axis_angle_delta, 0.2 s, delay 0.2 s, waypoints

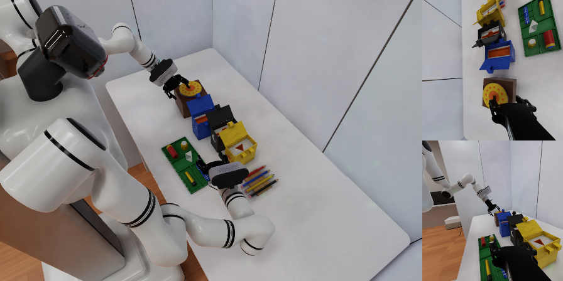R 315 -85 120, 19 93 -32, 97 -23 -10, 66. L 383 263 109, 49 -5 -87, -87 6 -49, 66. Camera 66 -501 847, 31 52 -80, 85 -52 0

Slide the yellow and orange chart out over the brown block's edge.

left position: 0.4 0.1 -0.3; rotation: 0.67 -0.40 -0.63 0.7
